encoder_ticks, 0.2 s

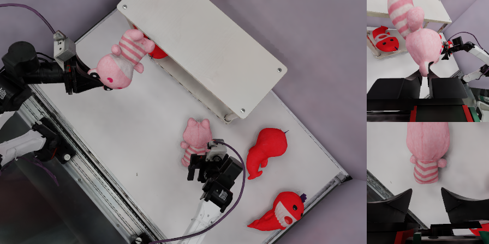R joints 13 112 91 -54 -28 -28, 376 -154 102, 11 50 -86, 72 -64 -28, 84. L joints 12 67 78 -36 45 -13, 324 250 365, 78 -55 -30, -36 -79 49, 12. Camera 394 -41 1191, 4 5 -100, 75 -66 0
2194,3327,3080,1438,1734,1729,84,2189,2811,2936,1637,2555,1903,12

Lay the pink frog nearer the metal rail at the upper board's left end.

2194,3327,3080,1438,1734,1729,84,2249,2901,2965,1885,2719,1692,0
